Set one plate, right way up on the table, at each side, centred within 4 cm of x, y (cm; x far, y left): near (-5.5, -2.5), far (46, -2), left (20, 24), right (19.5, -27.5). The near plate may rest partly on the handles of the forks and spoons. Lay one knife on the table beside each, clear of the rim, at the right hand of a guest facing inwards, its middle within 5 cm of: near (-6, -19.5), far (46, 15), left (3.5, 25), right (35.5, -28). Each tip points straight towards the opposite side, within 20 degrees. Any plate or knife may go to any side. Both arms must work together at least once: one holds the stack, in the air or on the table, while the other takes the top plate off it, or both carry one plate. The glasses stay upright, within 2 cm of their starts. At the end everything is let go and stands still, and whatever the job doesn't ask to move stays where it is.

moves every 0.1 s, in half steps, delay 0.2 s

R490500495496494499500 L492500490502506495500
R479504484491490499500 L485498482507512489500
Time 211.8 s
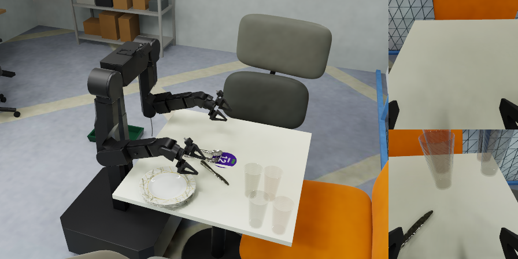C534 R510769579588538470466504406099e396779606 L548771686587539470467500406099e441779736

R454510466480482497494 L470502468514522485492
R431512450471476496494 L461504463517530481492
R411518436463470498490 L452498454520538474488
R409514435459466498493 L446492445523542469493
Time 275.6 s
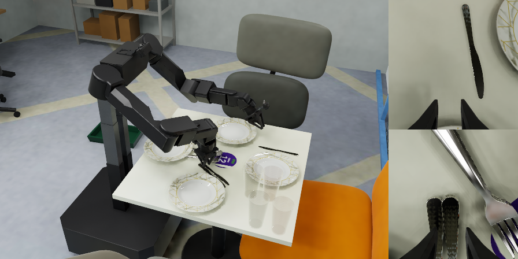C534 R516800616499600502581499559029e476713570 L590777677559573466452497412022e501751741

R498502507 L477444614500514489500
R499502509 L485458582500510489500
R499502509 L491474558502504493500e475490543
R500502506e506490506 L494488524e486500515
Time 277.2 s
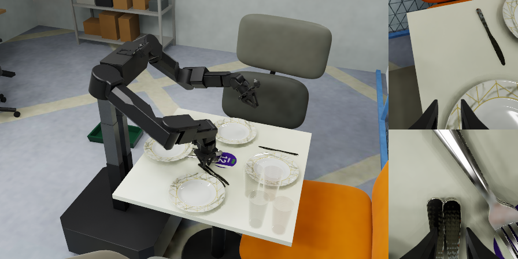C534 R515800616499600501580501560016e478710571 L585766701561567457443499418022e492747764

R502500499500500500490
R502500499500500500490
R501500497500500500490
hold
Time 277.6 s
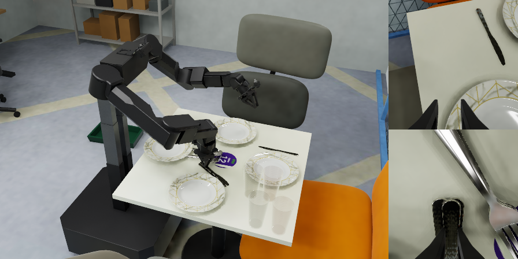C534 R515800616498600501580501560012e478710571 L585766701561567457443499418022e492747764

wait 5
R502488499
R502474499
R501450497502494499490
R509428490503488497490
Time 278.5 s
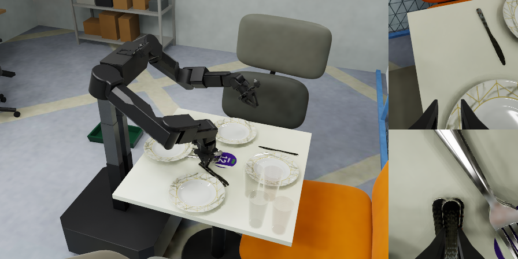C534 R514800616497600500580502560012e478708571 L585766701561567457443499418022e492747764

R514434474502468493490
R513458448500454494490e502412487
R495482438498446501490e502414493
R496490436494442500490
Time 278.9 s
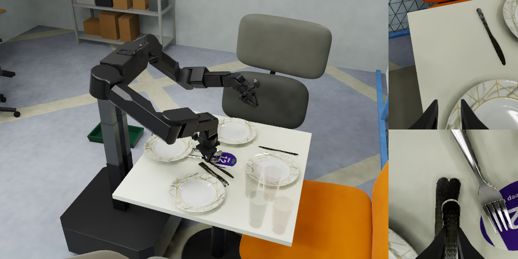C534 R518790613499600503567498575011e479699570 L585766701561567457443499418022e492747764

R493494439496446501490
R494494436498444501490
R495494434498446501490e473480465
R499492430497448499490e466494457
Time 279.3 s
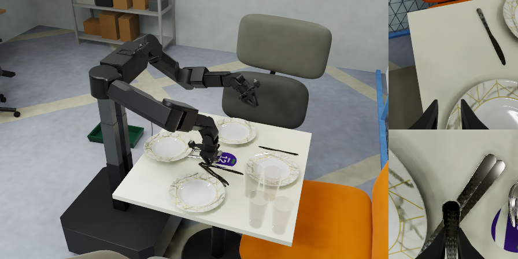C534 R519789602499600501528499596012e479687569 L585766701561567457443499418022e492747764

R496496442504452501490
R503498437500450500490
R513492430497452497490e471502466
R522486420496454495490e461510457
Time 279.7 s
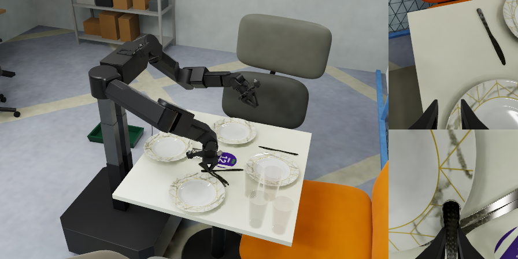C534 R518790593497600501483498599011e474685563 L585766701561567457443499418022e492747764

R520490425504458494490
R514502427501454496490
R522500418498454494490
R525500404495454493490e479526478
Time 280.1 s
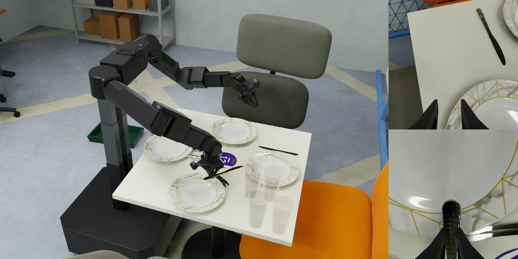C534 R522788580500600500445500583011e470686559 L586766701561567457443499418022e492747764

R539500382492458488490e479534478
R544506380498468484490
R550504367491474480490
R560498364489480476490
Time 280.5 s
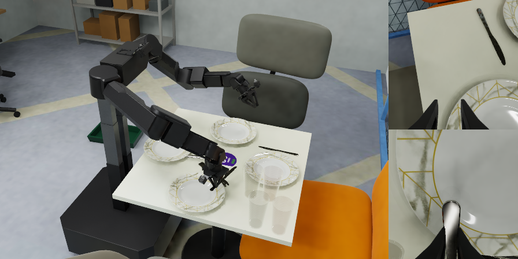C534 R526790561506600497417507555011e470689558 L586766701561567457443499418022e492747764

R550520402491486482490e529540532
R530548434492492490490e542556551
R508562474
R499552485
